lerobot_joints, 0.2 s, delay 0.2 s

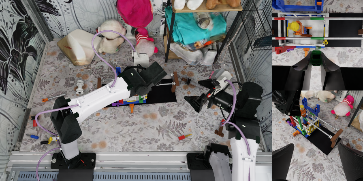R joints -12 35 43 -24 -58 -13, 217 -208 292, 67 73 -15, 74 -68 0, 89. L joints -57 105 98 -57 -37 -51, 299 1 198, 71 5 -71, 6 -100 -1, 16. Camera -157 -10 963, 49 3 -87, 1 -100 -3
{"right_j1.pos": -12.1, "right_j2.pos": 35.3, "right_j3.pos": 43.4, "right_j4.pos": -24.2, "right_j5.pos": -57.9, "right_j6.pos": -13.2, "right_grip.pos": 99, "left_j1.pos": -56.6, "left_j2.pos": 104.7, "left_j3.pos": 98.1, "left_j4.pos": -56.7, "left_j5.pos": -36.5, "left_j6.pos": -50.9, "left_grip.pos": 17}

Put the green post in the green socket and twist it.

{"right_j1.pos": -12.1, "right_j2.pos": 35.3, "right_j3.pos": 43.4, "right_j4.pos": -24.2, "right_j5.pos": -57.9, "right_j6.pos": -13.2, "right_grip.pos": 100, "left_j1.pos": -56.4, "left_j2.pos": 105.1, "left_j3.pos": 96.1, "left_j4.pos": -53.5, "left_j5.pos": -36.1, "left_j6.pos": -50.6, "left_grip.pos": 0}
